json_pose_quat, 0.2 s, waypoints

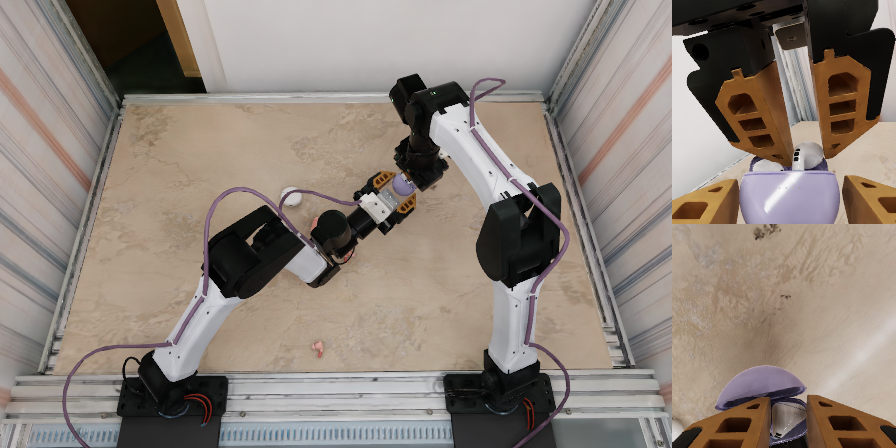R 390 -166 158, 12 -3 -99, -80 -60 -7, 15. L 383 -137 140, 63 -75 20, -70 -66 -26, 49. Camera -167 -7 962, 49 0 -87, -1 -100 -1
{"right": {"position": [0.390, -0.166, 0.158], "rotation": [0.011, -0.891, 0.449, -0.060], "gripper": 0.015}, "left": {"position": [0.383, -0.137, 0.140], "rotation": [0.228, 0.532, -0.341, 0.741], "gripper": 0.049}}

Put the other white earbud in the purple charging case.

{"right": {"position": [0.389, -0.167, 0.157], "rotation": [0.005, -0.892, 0.448, -0.058], "gripper": 0.014}, "left": {"rotation": [0.228, 0.531, -0.341, 0.741], "gripper": 0.005}}
